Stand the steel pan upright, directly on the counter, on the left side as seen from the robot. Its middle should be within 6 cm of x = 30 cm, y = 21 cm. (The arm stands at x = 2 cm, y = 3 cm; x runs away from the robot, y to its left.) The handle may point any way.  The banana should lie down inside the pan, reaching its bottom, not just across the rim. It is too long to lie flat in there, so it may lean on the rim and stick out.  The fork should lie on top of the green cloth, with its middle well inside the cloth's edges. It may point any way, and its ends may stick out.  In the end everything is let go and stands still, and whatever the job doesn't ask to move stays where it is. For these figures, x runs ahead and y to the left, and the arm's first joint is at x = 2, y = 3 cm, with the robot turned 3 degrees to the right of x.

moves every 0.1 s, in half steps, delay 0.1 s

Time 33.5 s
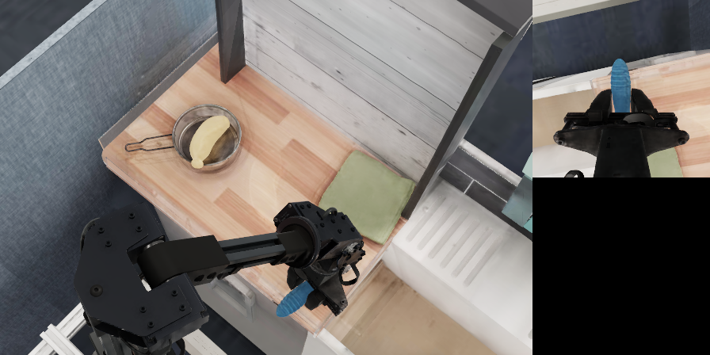C567 R510709300483598486439500579022

hold
hold
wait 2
R511504516504486501490
R519506530506470500490
R526506540510462499490
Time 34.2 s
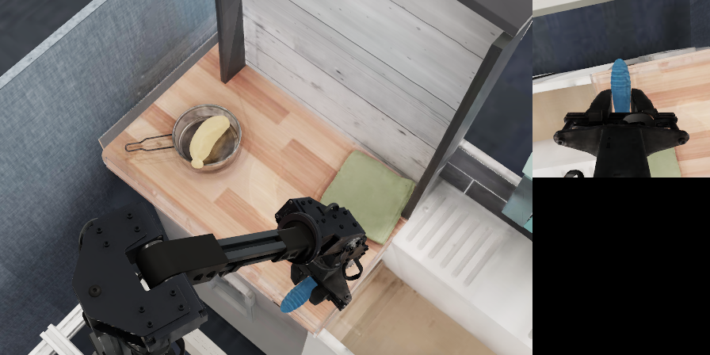C567 R512708303485598487435500576022

R523510543510462499490
R525510543510462497490
R525510543508460500490
R525512545510462497490
R525512545510462497490
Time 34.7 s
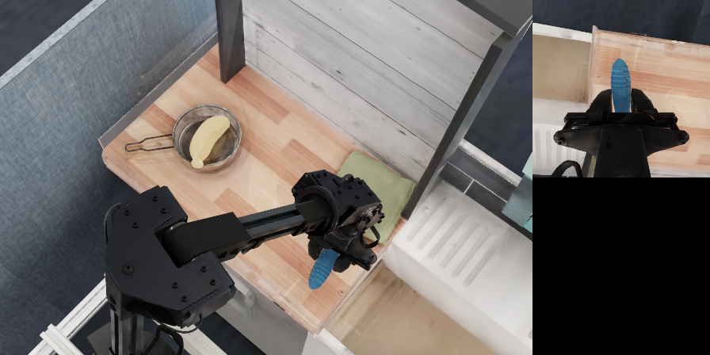C567 R518708311490599490415496553022

R525510545509460495490
R527510544509462495490
R527512544507462496490
R527512544507462496490
R525514543507462496490
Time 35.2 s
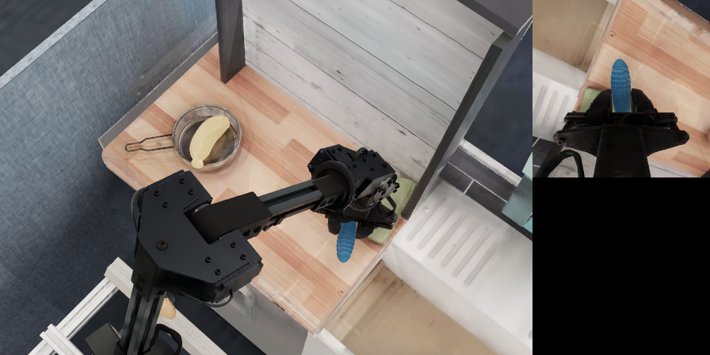C567 R525710322496600495402497519022

R522514541507464496490
R514512525505478496490
R512516519505480496490
R514518521505476494490
R512518519503482497490
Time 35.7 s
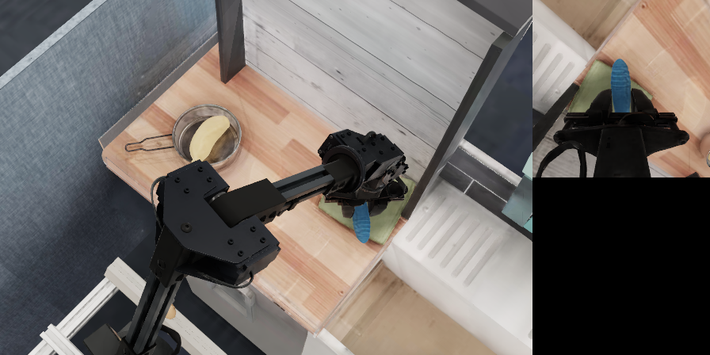C567 R529711329499600498400499497022

R506518513502490499490
R504520507
R504520507
R504520507
R504520507
